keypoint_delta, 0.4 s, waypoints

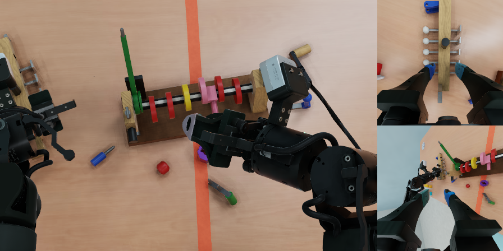R 14 675 208, -74 52 43, 62 77 12, 28. L -251 870 288, -18 87 47, 93 0 37, 39. Camera 918, 0 95 30, 100 0 0

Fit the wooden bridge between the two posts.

R500500500503503501497496500 L500517507499500498506500502
